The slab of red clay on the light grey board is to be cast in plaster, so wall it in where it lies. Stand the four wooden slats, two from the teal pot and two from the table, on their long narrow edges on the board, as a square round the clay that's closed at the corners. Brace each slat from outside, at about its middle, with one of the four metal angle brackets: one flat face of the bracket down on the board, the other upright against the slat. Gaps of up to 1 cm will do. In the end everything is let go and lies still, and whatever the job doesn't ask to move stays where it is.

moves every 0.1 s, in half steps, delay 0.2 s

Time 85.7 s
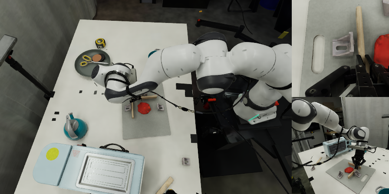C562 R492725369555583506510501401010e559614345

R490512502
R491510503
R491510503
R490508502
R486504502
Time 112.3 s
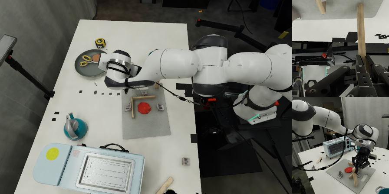C562 R518703390584554508490501600010e559618344

R502478498500500500490
R504456499
R505434493491498503490
R508414487485496506490
R513414480472490510490e521406467
R516422472464486513490e528396464
R519440467457484518490
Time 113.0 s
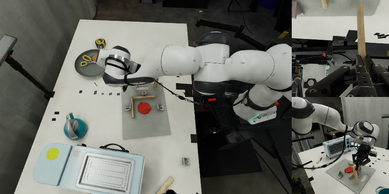C562 R516698390582557507489504599010e560613344

R518458460452484521490
R519470458452484523490
R521474457452482525490
R519478454452482525490
R520480452451480527490
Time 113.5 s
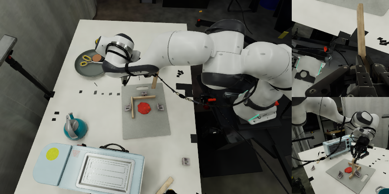C562 R515688387574567501475526593010e563600342

R518484450451480527490
R520488452453478529490
R520492452453478529490
R520494452455478529490
R520498452455476531490
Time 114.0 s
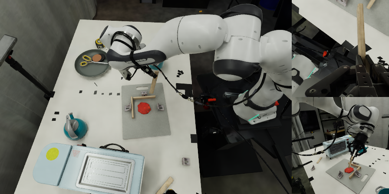C562 R514686382563577491457545579010e569587342

R519500454457476532490
R519504454459476532490
R519506456458476534490
R519510458458476534490
R521514459460476534490
